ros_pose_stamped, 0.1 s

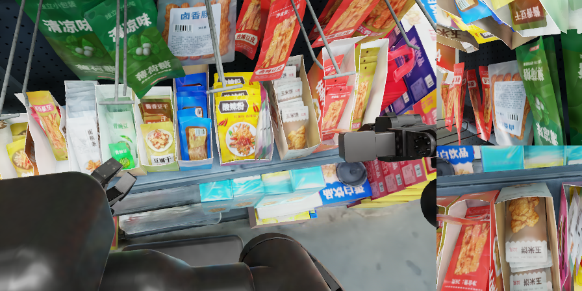R 256 -491 216, 42 0 -91, 91 1 42, 6. L 229 1 230, 75 -67 -1, -1 -2 100, 90. Camera 63 -156 753, 35 -4 -94, -10 -100 1
right_pose: {position: {x: 0.2557, y: -0.4914, z: 0.2157}, orientation: {x: 0.689, y: 0.692, z: 0.151, w: 0.154}}
right_gripper: {position: 0.0059}
left_pose: {position: {x: 0.2286, y: 0.0008, z: 0.2295}, orientation: {x: 0.649, y: 0.285, z: 0.293, w: 0.641}}
left_gripper: {position: 0.0896}

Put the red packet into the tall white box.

right_pose: {position: {x: 0.2474, y: -0.4918, z: 0.2272}, orientation: {x: 0.683, y: 0.685, z: 0.180, w: 0.180}}
right_gripper: {position: 0.0000}
left_pose: {position: {x: 0.2274, y: -0.0011, z: 0.2295}, orientation: {x: 0.646, y: 0.288, z: 0.290, w: 0.644}}
left_gripper: {position: 0.0900}
